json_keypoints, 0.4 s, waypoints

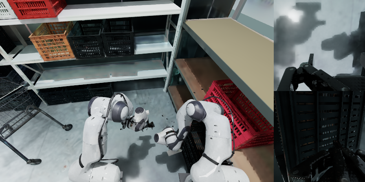R 339 -313 380, 10 -76 -64, -9 63 -77, 0. L 435 9 471, 4 -23 -97, 16 -96 23, 87. Camera -129 78 1607, 68 3 -73, 3 -100 -1
{"right": {"points": [326.8, -221.0, 456.1, 340.2, -319.0, 387.4, 338.5, -306.3, 371.9]}, "left": {"points": [430.6, 36.9, 588.1, 443.2, -42.0, 483.8, 426.5, 60.8, 459.0]}}

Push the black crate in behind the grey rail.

{"right": {"points": [314.3, -217.7, 345.1, 331.2, -328.8, 301.8, 329.9, -320.2, 283.8]}, "left": {"points": [430.6, 37.0, 587.9, 443.4, -42.2, 483.7, 426.6, 61.1, 458.7]}}
